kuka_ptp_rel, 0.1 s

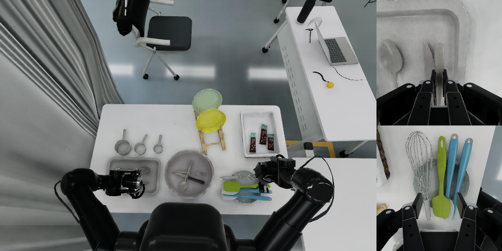R joints 107 -39 -67 94 -126 4 27, 289 -341 158, 0 0 -100, -100 -4 0, 60. L joints -76 39 32 -102 -44 40 5, 258 271 61, 11 6 -99, -99 2 -11, 11. Camera 75 -9 1268, 41 2 -91, 4 -100 -1

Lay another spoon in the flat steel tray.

R: GRIP(59.9)
L: PTP_REL {A1 1.30, A2 -1.23, A3 0.26, A4 2.00, A5 -0.14, A6 -0.92, A7 -0.63}
L: GRIP(0.0)
